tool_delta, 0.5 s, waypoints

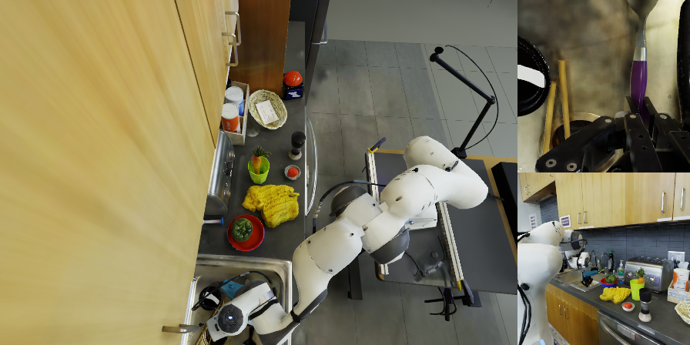R -84 1186 -7, -1 100 2, 94 2 -33, 10. Camera 1226, 0 89 45, 100 1 0

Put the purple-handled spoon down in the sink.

R496501513499498499490
